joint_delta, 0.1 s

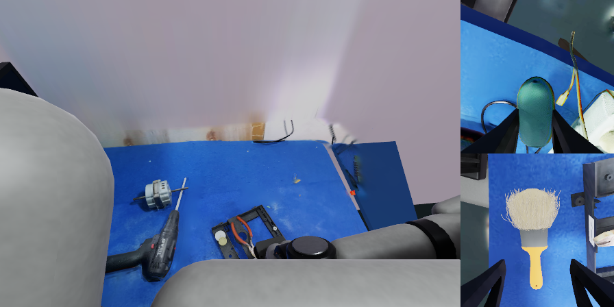R joints -36 39 -101 -135 -35 81 -49, 215 -36 72, 0 0 -100, 96 26 0, 59. L joints -45 101 -99 -106 -73 -17 -10, 132 424 65, 0 0 -100, -49 87 0, 29. Torso joints 638. Base. Camera 62 61 643, 69 0 -73, 0 -100 0

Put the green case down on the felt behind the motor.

R500500500500500500500501 L484511501482500468484486
